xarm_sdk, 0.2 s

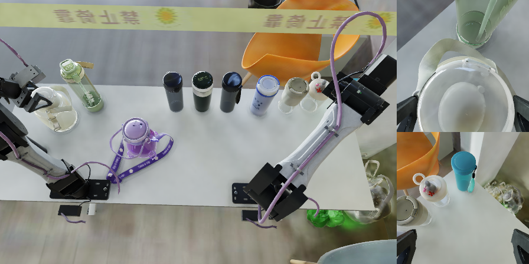R 216 -518 328, 51 -48 -72, -69 -73 0, 88. L 290 454 182, 34 -35 -87, -69 -73 2, 83. Camera -177 -99 926, 42 1 -91, 3 -100 0
right.set_servo_cartesian([215.9, -517.9, 327.7, -179.6, -44.2, -43.7])
right.set_gripper_position(838)
left.set_servo_cartesian([289.6, 454.5, 182.1, 178.8, -29.1, -42.7])
left.set_gripper_position(787)

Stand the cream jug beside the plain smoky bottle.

right.set_servo_cartesian([216.0, -518.1, 327.8, -179.6, -44.2, -43.7])
right.set_gripper_position(850)
left.set_servo_cartesian([271.1, 432.3, 225.3, 178.9, -29.7, -43.2])
left.set_gripper_position(396)
